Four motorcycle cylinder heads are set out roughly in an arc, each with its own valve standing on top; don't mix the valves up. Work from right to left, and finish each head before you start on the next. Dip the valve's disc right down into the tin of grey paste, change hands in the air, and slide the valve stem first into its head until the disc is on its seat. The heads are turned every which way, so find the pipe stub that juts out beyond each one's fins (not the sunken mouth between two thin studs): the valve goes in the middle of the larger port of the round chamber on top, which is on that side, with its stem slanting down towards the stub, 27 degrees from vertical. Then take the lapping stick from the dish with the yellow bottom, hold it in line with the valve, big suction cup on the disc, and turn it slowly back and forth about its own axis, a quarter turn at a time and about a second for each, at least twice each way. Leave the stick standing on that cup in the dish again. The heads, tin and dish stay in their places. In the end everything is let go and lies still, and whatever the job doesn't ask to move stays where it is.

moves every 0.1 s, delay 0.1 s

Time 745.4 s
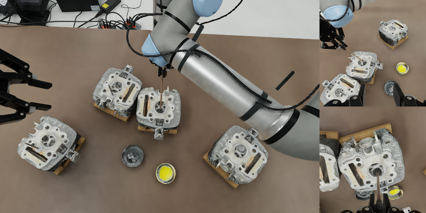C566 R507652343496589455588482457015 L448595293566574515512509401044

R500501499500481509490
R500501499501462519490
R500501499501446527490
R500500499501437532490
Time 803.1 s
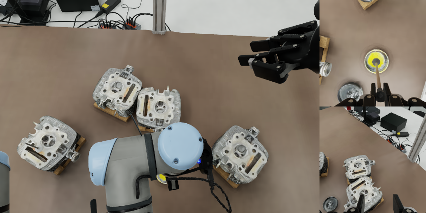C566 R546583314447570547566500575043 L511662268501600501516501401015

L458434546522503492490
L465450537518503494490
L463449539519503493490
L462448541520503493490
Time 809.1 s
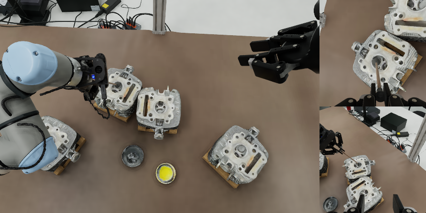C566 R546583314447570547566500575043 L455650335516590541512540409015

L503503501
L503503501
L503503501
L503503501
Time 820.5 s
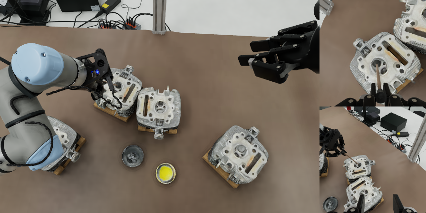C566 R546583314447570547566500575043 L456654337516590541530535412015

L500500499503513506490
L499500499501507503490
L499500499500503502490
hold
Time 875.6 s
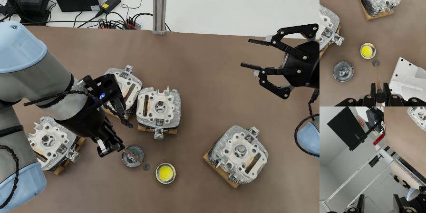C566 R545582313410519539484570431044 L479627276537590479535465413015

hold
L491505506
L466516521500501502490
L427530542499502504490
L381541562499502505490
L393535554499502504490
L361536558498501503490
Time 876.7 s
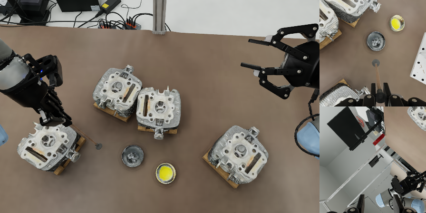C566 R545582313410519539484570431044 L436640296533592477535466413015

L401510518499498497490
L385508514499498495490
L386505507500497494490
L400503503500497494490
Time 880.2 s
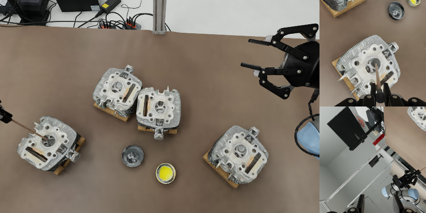C566 R545582313410519539484570431044 L391650301540589478536463415015

L501505499
L501504498
L501504498
L502504498
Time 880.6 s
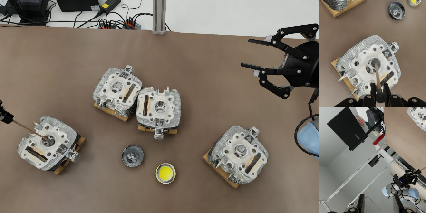C566 R545582313410519539484570431044 L391651300540589478536463415015

L502504498
L502505499
L502505499
L502505499
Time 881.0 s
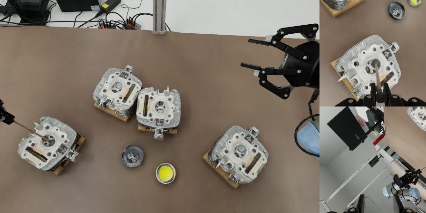C566 R545582313410519539484570431044 L391652300540589478536463415015

L502505499
L501504499
L501503499
L501503499
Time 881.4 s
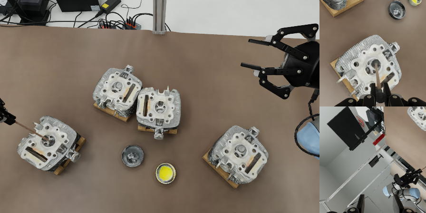C566 R545582313410519539484570431044 L392653300540589478536463415015

L501502499
L501502499
L500502499
L500502499
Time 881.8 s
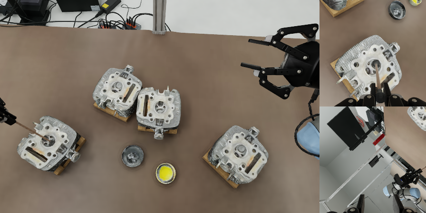C566 R545582313410519539484570431044 L392653300540589478536463414015

L500502499
L500501499
L500501499
L500501499
L499501499496492502490
L499501499492484504490
L499501499485469508490
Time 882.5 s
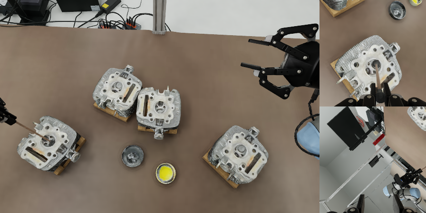C566 R545582313410519539484570431044 L392653300540589478539462416015

L499500499479456511490
L499501499474444514490
L500500499470435516490
L500500500500500500490
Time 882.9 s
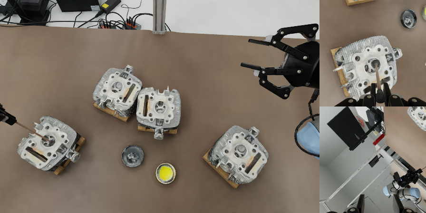C566 R545582313410519539484570431044 L392653300540589478560456433015

L500500500500500500490
L500499500
hold
hold
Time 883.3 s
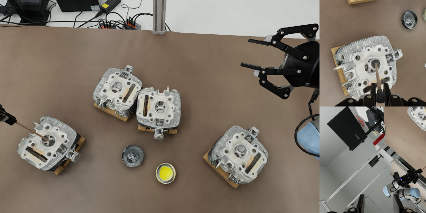C566 R545582313410519539484570431044 L392653300540589478561456434015

hold
L500499500503507498490
L500500500506514496490
L500500500511525493490
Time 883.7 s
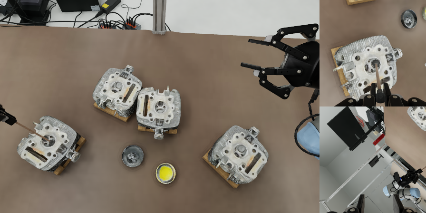C566 R545582313410519539484570431044 L392653300540589478558457431015

L500500500515534491490
L500500500516537491490
L499500500516536491490
L499500500512527494490
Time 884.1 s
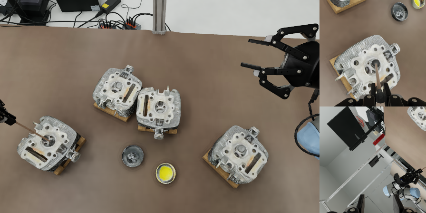C566 R545582313410519539484570431044 L392653300540589477534462414015

L500500500508518496490
L501500500505510498490
L501500500502505499490
hold
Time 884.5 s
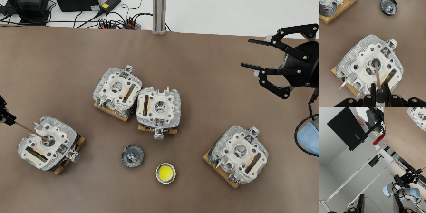C566 R545582313410519539484570431044 L391654300540589477520467408015

hold
hold
L501499500497492502490
L501500500493484504490
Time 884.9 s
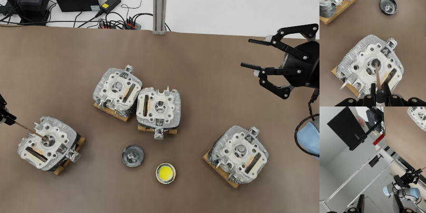C566 R545582313410519539484570431044 L391654300540589477520468407015

L501499500486468508490
L501499500480456511490
L501500500475444514490
L501500500471436516490
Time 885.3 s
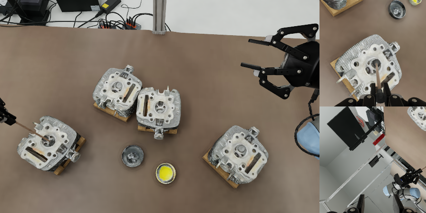C566 R545582313410519539484570431044 L392653300540589478546460421015

L501500500469431518490
L501500500468428518490
L501500500468428518490
L501500500469430518490
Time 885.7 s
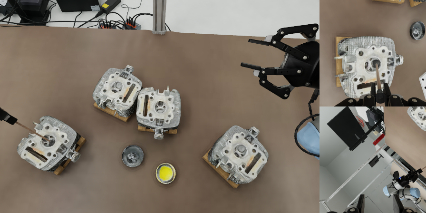C566 R545582313410519539484570431044 L392653300540589478585455472015

L501500500472438516490
L500500500476447514490
L500500500487471508490
L500500499496492502490
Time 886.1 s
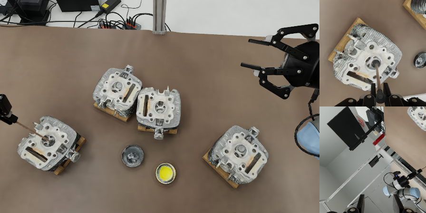C566 R545582313410519539484570431044 L392653300539589478591467526015

L500500499508518495490
L500499499517538490490
L500499499524554486490
L500500499528563484490
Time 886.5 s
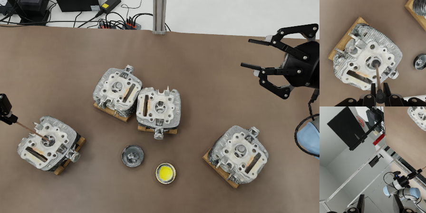C566 R545582313410519539484570431044 L392653300539589478592461508015

L500500499531569482490
L500500499532572482490
L500500500532571482490
L499500500531570482490
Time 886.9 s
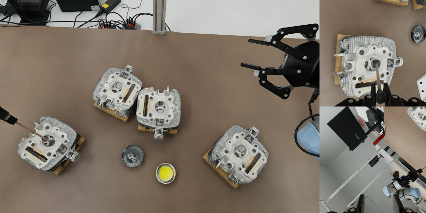C566 R545582313410519539484570431044 L392654300540589478572455448015

L499500500527562484490
L500500500524554486490
L500500500513529493490
L500500500503508498490
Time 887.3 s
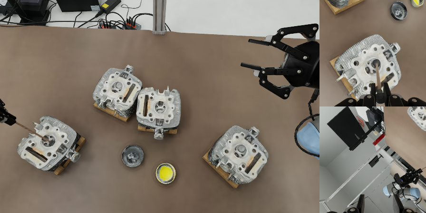C566 R545582313410519539484570431044 L392654300540589478535462414015

L501500500492481505490
L501499500483462510490
L501499500476446514490
L501499500472437516490
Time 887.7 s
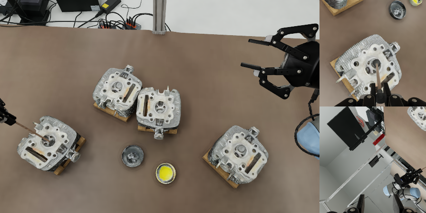C566 R545582313410519539484570431044 L392654300540589478547459422015

L501499500469431517490
L501499500468429518490
L501499500468429518490
L501500500469430518490
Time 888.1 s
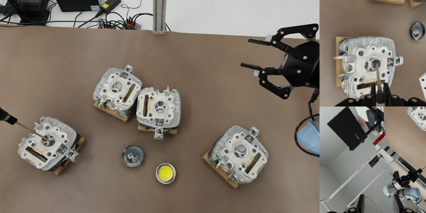C566 R545582313410519539484570431044 L392653300540589478585455472015

L501500500472439516490
L501500500476447514490
L500500500487471508490
L500500500496492502490
